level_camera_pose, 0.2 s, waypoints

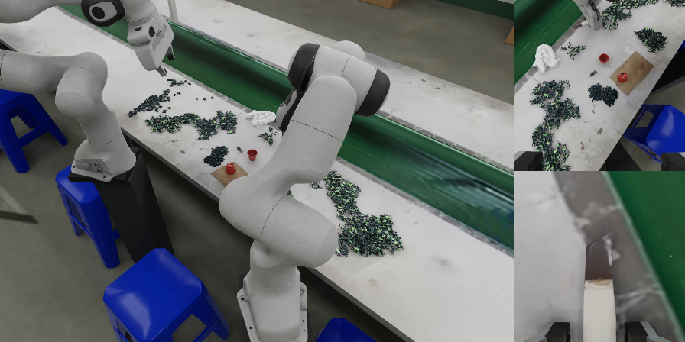R 180 930 1007, -1 100 -2, 92 2 40, 36. L -277 564 988, 26 96 -1, -9 1 -100, 78. Camera 941, 0 73 69, 100 1 0
R545732502499600498592502540036 L431641497526596499491501400078

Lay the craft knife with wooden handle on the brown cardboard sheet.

R545732502499600498592502540012
